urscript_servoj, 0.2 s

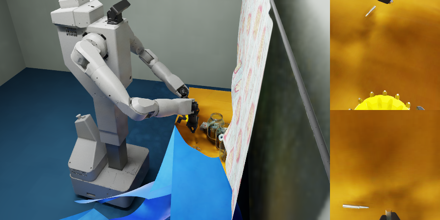R joints -57 -19 89 70 46 32 63, 585 34 70, 7 2 -100, -3 100 2, 3. L joints 8 46 -40 -87 26 3 34, 520 164 75, 39 -77 -51, -89 -45 0, 45. Torso joints -310. Base. Camera 887 -1492 1303, -26 78 -56, 95 31 0
servoj([-0.9869, -0.3308, 1.5611, 1.2281, 0.7965, 0.5501, 1.0913]) # right
rq_move(246) # right
servoj([0.1476, 0.7996, -0.6927, -1.5175, 0.4458, 0.0514, 0.5890]) # left
rq_move(128) # left
set_torso([-0.310])
set_base([0.000, 0.000, 0.0000])

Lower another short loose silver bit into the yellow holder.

servoj([-0.9680, -0.3324, 1.5140, 1.2360, 0.7113, 0.4726, 1.1422]) # right
rq_move(255) # right
rq_move(155) # left
set_base([0.000, 0.000, 0.0002])
